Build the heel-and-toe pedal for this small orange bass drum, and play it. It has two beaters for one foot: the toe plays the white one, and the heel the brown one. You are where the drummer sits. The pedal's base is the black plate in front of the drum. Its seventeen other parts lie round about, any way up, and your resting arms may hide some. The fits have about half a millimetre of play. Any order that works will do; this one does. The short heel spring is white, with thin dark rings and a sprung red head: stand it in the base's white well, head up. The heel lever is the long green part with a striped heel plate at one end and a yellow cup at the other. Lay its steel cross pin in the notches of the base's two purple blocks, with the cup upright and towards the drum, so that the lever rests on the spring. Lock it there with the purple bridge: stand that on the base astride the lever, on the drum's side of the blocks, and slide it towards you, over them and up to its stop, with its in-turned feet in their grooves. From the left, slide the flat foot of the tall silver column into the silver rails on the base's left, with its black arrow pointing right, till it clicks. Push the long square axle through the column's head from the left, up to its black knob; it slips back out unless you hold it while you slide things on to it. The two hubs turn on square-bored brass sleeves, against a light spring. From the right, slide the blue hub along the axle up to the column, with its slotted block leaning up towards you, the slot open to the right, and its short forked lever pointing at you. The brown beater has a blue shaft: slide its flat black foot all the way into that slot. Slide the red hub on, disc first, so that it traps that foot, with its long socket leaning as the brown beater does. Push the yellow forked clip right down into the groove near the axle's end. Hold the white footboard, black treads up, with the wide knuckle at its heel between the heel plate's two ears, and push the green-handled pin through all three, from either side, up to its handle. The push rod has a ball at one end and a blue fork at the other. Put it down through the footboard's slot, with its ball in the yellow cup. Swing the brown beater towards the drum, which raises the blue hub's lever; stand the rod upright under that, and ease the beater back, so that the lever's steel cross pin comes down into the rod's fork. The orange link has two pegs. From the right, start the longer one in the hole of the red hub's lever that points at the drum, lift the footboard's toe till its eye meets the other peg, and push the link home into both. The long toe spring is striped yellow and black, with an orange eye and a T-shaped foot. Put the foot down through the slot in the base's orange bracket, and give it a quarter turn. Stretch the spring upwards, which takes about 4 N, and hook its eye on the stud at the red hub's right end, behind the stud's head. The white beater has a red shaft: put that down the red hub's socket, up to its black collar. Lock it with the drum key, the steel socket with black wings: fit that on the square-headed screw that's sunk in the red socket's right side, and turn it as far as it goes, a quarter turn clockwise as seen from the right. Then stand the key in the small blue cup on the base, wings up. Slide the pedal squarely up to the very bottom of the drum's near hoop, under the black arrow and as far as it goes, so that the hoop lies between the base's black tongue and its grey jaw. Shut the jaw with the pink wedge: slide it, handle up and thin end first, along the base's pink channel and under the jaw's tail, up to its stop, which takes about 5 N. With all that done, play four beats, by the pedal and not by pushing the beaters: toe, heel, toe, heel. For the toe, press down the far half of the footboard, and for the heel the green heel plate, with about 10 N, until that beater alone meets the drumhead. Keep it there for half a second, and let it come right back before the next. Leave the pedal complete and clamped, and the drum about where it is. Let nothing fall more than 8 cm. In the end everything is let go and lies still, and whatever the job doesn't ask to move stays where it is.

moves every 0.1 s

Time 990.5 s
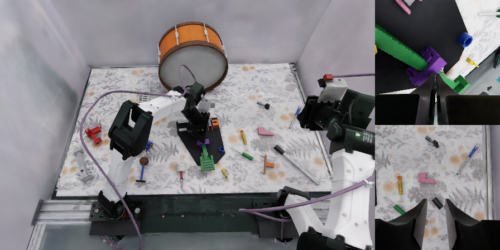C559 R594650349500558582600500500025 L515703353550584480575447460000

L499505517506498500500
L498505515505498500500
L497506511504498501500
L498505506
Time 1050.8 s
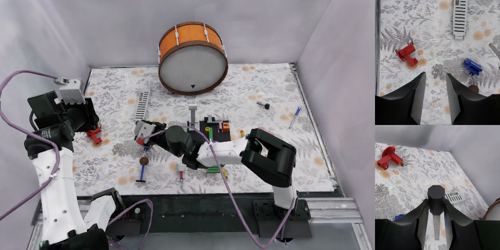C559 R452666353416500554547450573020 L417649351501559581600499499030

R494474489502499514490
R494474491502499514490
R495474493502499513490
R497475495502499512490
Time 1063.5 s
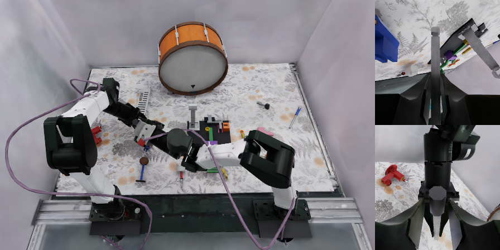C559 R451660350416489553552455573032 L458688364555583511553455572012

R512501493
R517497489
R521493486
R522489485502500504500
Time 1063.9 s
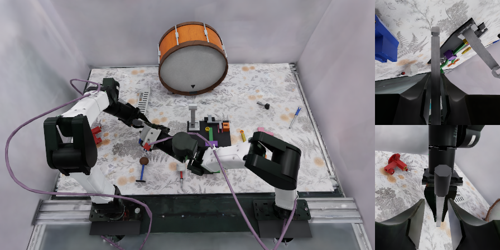C559 R456664347415494553550454574032 L458688364555583511552455572012

R522488496503500502500
R523488508504500499500
R524488524504500494520
R526492534503499489520
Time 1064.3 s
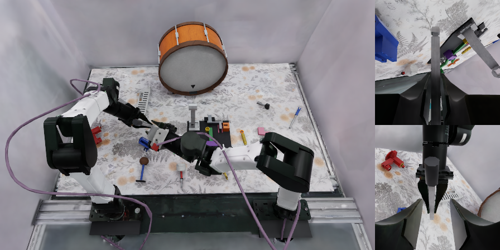C559 R463661349416494554549451572045 L458688364555582511552455572012

R525498537502498486514
R525503533500495484500
R523504528499493484500
R524501527499492484500
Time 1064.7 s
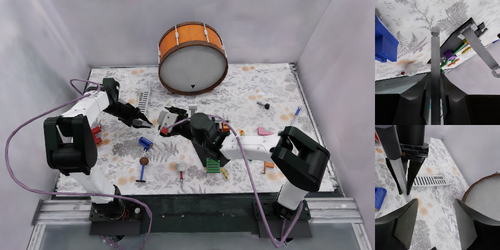C559 R473663360416506555543445572052 L458688364555582511552455572012

R527495524498492486500
R530494522497491487500
R531495519496491488500
R533495514495491489500
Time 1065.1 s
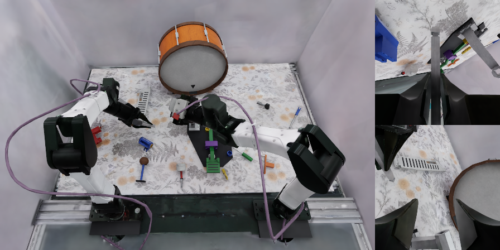C559 R486662370417520551532442575052 L458688364555582511552455572012

R535496510493491490500
R537496507493490490500
R538492503492490492500
R539491500491490494500
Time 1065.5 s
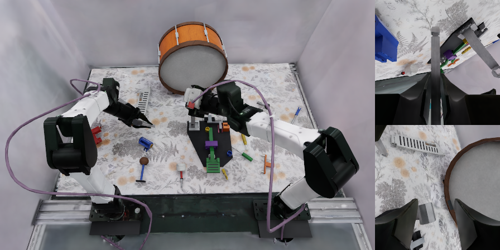C559 R499661375417531547525445580052 L458688364555582511552455572012

R538491496490490495500
R535494493487489496500
R531497491484488496500
R516507493479487497500
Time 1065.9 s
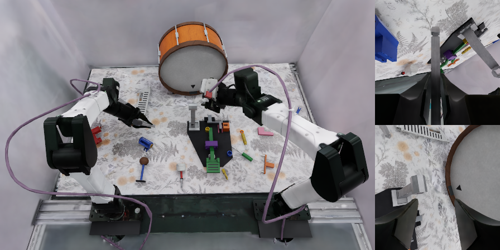C559 R512659376417539540519453586052 L458688364555582511552455572012

R504516494476487497500
R494525496473487498500
R491535495472489498500
R494532493474491499500
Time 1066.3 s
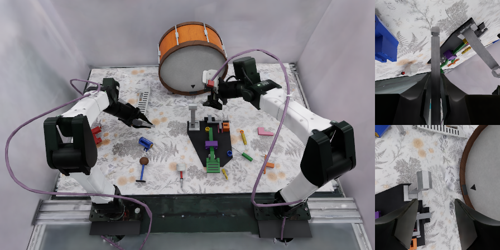C559 R512663377415547524510470595052 L458688364555582511552455572012

R497523493478492500500
R497514495481493501500
R497512497483494502500
R496514497483494502500
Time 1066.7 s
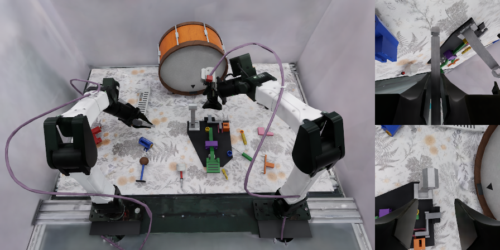C559 R512666378415551514507484599052 L458688364555582511552455572012

R497515496483495502500
R497514497483495502500
R498510496487496503500
R498507495490496503500
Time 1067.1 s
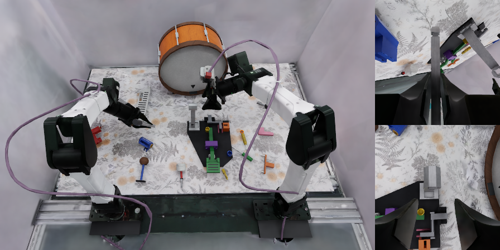C559 R511669378415552507505494600052 L458688364555582511552455572012

R498505495493497503500
R498504496494497503500
R498503497495497503500
R498503497495497503500
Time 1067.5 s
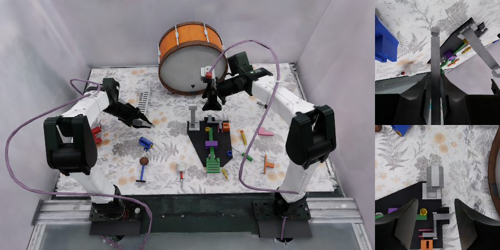C559 R511669377414551505504497600052 L458688364555582511552455572012

R498503498496498502500
R498503499497499501500
hold
hold
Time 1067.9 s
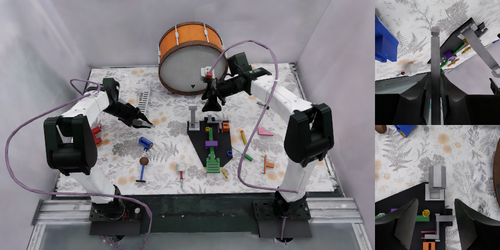C559 R511670377414550502503500600052 L458688364555582511552455572012

hold
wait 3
L501499500501503499490
L501499499502506499490
L503498500506511499490
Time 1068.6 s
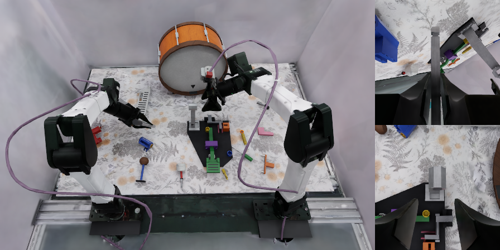C559 R511670377413550502502500600052 L458688364556582510553455572012

L505495501511517498490
L506491503516521498490
L508489504518524498490
L508487506520525498490
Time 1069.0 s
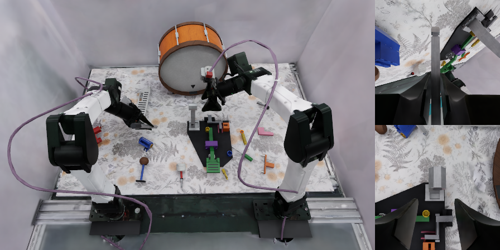C559 R511670377413550502502500600052 L459688363559580508563448558012

L507488507521525497490
L507489507521525497490
L506489507521525497490
L507489507522525497490
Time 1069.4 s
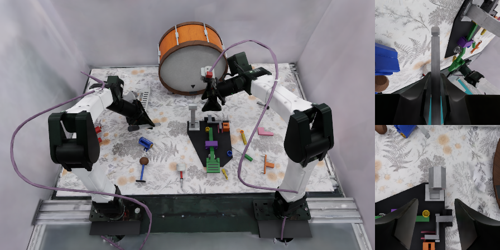C559 R511670377413550502502500600052 L461687363563578508572439534012

L507488508523525497490
L507489508523525497490
L507489509523525496490
L507489510523524496490
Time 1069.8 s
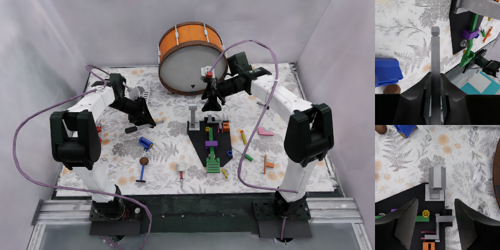C559 R511670377413550502502500600052 L463686364566575507574434510012

L508489510523524496490
L508488510523524496490
L509488511524524496490
L508488511524524496490
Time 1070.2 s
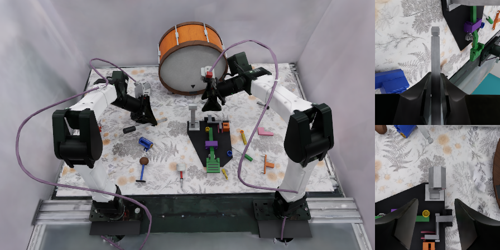C559 R511670377413550502502500600052 L464686365569572506572432484012

L508488511524523496490
L509488511524523496490
L509488512525523495490
L510488512525523495490
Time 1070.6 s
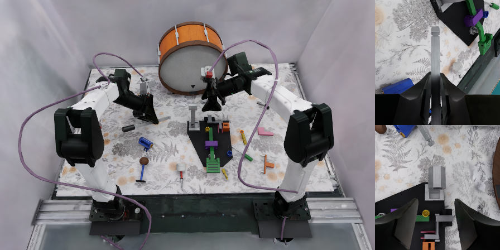C559 R511670377414550502503500600052 L467685367573568504562436455012

L510488513525522495490
L511487514525522495490
L512486514526522494490
L512485514526522494490
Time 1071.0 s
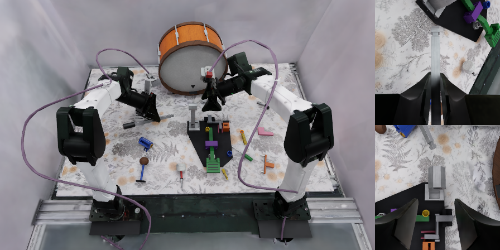C559 R511670377414550502503500600052 L469684369576565503549445433012

L512486514526522494490
L512485515526521494490
L513485515526521494490
L513484514527521493490
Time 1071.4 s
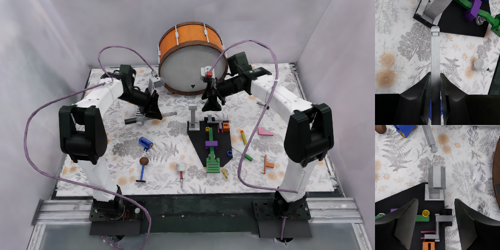C559 R511670377414550502503500600052 L471682372579561501533459415012

L514484514527521493490
L515483514527520493490
L514483514525518493490
L512484512521515494490
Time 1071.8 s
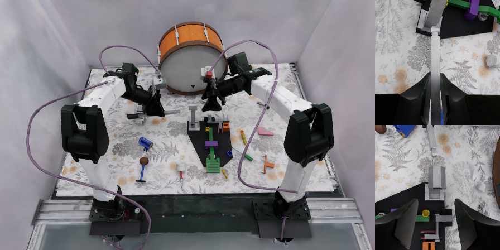C559 R511670377414550502503500600052 L474681374582558499517475405012

L511484512519513494490
L511484511518512494490
L512484511518513494490
L510485509515510495490
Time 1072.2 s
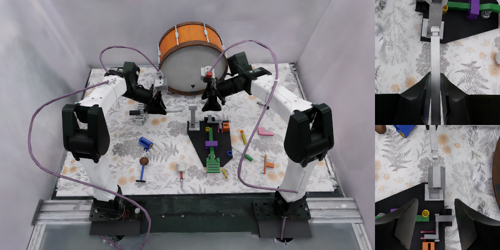C559 R511670377414550502503500600052 L476680376583555498506487401012

L509485509514509495490
L508486507513508496490
L507486507511507496490
L507487506509505496490
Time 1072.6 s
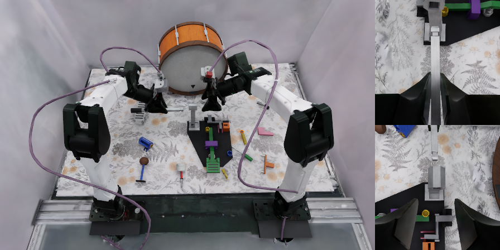C559 R511670377414550502503500600052 L477679376584554497501493400012

L506487506507504496490
L505488506506503497490
L505488505505502497490
L505489505505502497490
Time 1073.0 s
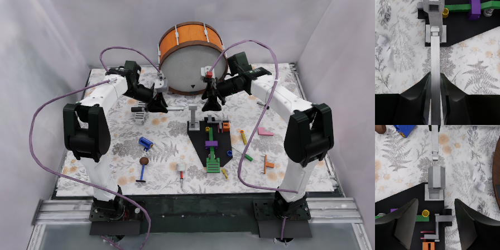C559 R511670377414550502503500600052 L478679377584554497499496400012

L504490505505502497490
L503492503503501498490
L501495502
L500498500
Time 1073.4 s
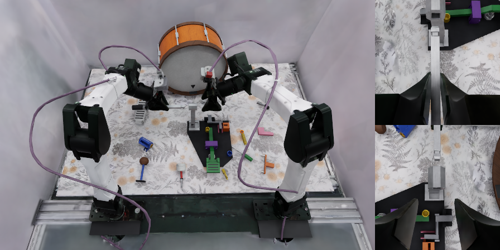C559 R511670377414550502503500600052 L479676378586552498498499400012

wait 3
R499501500
R497501499
R495503499
R493505500
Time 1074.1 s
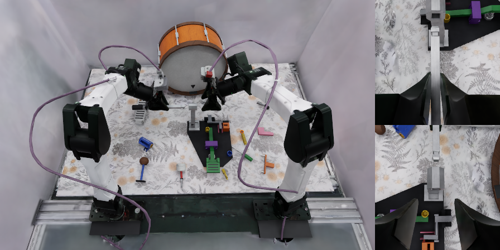C559 R511670377413550503503499600052 L479676378586551498498499400012

R494505499
R492507498
R490509497
R491510497
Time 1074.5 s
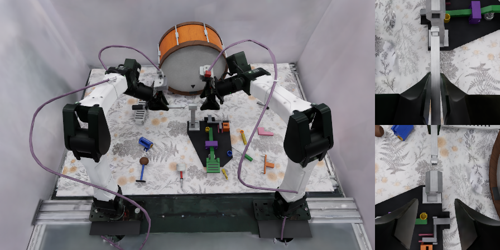C559 R509669378413549504504498600052 L479676378586551498498499400012

R490512497
R490514498
R491514498498499498500
R491515498498499498500
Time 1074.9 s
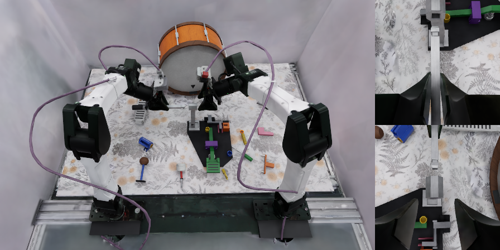C559 R507670378413549504503498600052 L479676378586551498498499400012

R490515498498499498500
R491512498
R490512498
R490512499
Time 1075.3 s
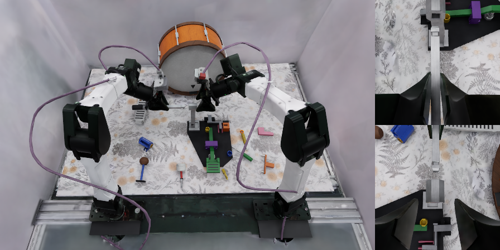C559 R505671378413550503503498600052 L479676378586551498498499400012

R491512499
R490513499
R490513499
R491512498
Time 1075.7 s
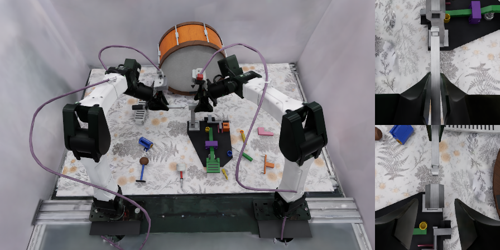C559 R503673378413550503503499600052 L479676378586551498498499400012

R492512498
R493511498
R494511498
R495512498
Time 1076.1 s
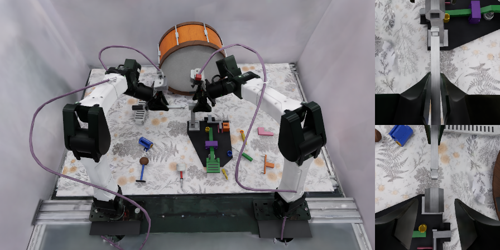C559 R502673378413549503503498600052 L479676378586551497498499400012

R496511498497500498500
R497511498
R497510498
R497509497
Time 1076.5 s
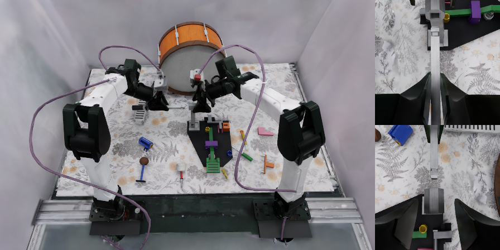C559 R501674378414550503503499600052 L479676378586551497498499400012

R497507497
R498505498
R500502499
hold
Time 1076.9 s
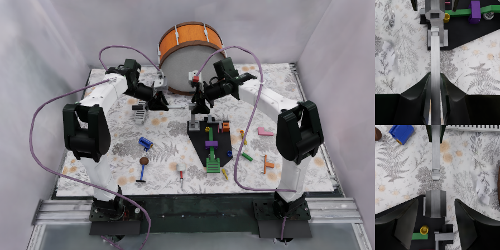C559 R501675377414551502503500600052 L479676378586551497498499400012

hold
hold
R501500500500500500460
R501500500500500500460
R501501500500500500460
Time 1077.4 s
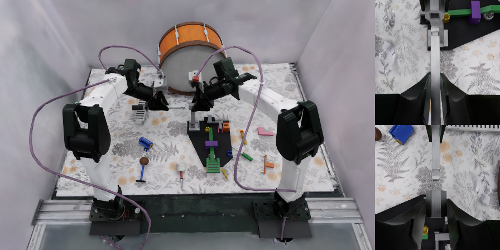C559 R501676377414551502503500600028 L479676378586551497498499400012

R501501500500500500473
R501500500500500500473
R501500500500500500473
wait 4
L502500500
L504501500498500501490
L506501500
L509500501
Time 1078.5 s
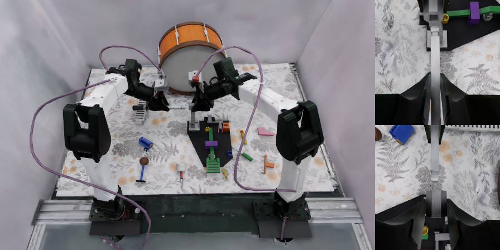C559 R501676377414551502503500600028 L480676377586551497497498400012

L508500502498500502490
L507500503
L505500505
L503500507
